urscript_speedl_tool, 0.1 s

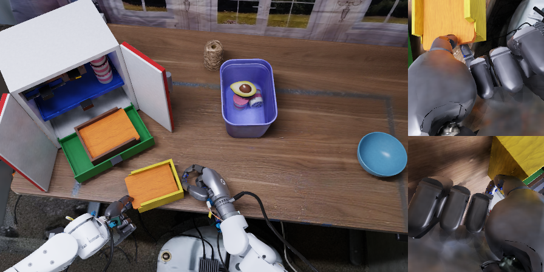R -68 1078 390, -84 50 23, -38 -24 -89, 0, tips -45 -158 227, -45 -162 227, -22 -139 132, -6 -145 127, 10 -152 120. L -220 1074 316, 60 35 72, -11 93 -36, 6, tips -47 161 218, -47 174 219, -24 151 121, -4 154 117, 18 153 117. Camera 1118, 0 90 45, 100 0 0

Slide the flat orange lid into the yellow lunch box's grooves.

speedl(in_tool([0.000, 0.000, 0.000, 0.00, 0.00, 0.00]), a=5) # right
rq_move(255) # right
set_thumb([0.000, 0.000, 0.000]) # right
set_index([0.000, 0.000, 0.000]) # right
set_middle([0.000, 0.000, 0.000]) # right
set_ring([0.000, 0.000, 0.000]) # right
set_little([0.000, 0.000, 0.000]) # right
speedl(in_tool([0.000, 0.000, 0.000, 0.00, 0.00, 0.00]), a=5) # left
rq_move(255) # left
set_thumb([0.000, 0.000, 0.000]) # left
set_index([0.000, 0.000, 0.000]) # left
set_middle([0.000, 0.000, 0.000]) # left
set_ring([0.000, 0.000, 0.000]) # left
set_little([0.000, 0.000, 0.000]) # left
